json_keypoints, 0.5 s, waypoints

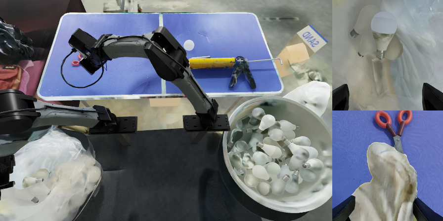R 267 313 312, 38 50 -78, 80 -60 0, 50. L -193 608 200, -6 21 -98, 96 27 1, 73. Camera -256 1 938, 41 -4 -91, -4 -100 2
{"right": {"points": [221.4, 253.5, 405.3, 238.9, 334.5, 311.6, 294.8, 292.1, 311.7]}, "left": {"points": [-186.6, 582.7, 316.9, -148.4, 621.2, 200.1, -238.1, 595.6, 199.6]}}

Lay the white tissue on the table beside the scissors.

{"right": {"points": [222.5, 346.9, 331.9, 221.5, 434.0, 242.9, 283.6, 409.3, 243.1]}, "left": {"points": [-186.6, 582.6, 317.0, -148.2, 621.3, 200.3, -238.3, 595.6, 199.7]}}
